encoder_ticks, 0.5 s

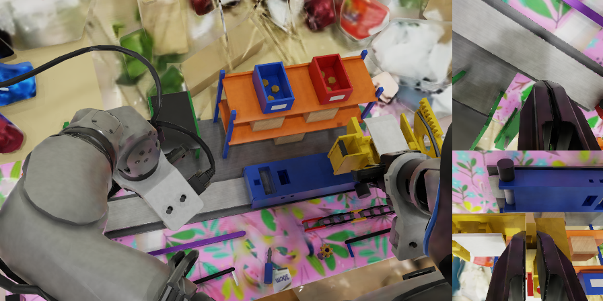R joints -59 -69 84 -48 -66 9 72, 215 -123 120, 49 -3 -87, 5 100 0, 7. L joints -94 57 -118 20 5 -31 -36, 280 156 62, -1 -11 -99, -45 89 -9, 0. Camera 20 194 715, 40 -21 -89, -28 -95 10
1381,1260,3009,1505,1297,2151,2870,7,981,2695,706,2278,2101,1695,1636,0

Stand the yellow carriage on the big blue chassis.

1378,1393,3017,1560,1263,2181,2945,0,981,2695,706,2278,2101,1695,1636,0
